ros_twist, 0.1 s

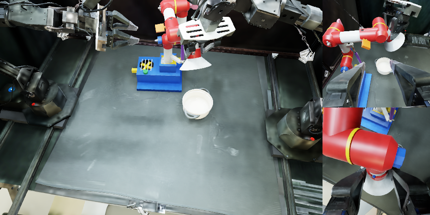R 74 -74 307, 21 26 -94, 49 -86 -13, 41. L 84 104 345, 26 -92 -30, -96 -28 2, 48. Camera -426 -59 777, 53 9 -84, 15 -99 -2

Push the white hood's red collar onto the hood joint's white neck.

right_twist: {linear: {x: -0.004, y: 0.014, z: 0.000}, angular: {x: -0.24, y: -0.09, z: -0.29}}
right_gripper: {position: 0.000}
left_twist: {linear: {x: 0.000, y: 0.000, z: 0.000}, angular: {x: 0.00, y: 0.00, z: 0.00}}
left_gripper: {position: 0.048}
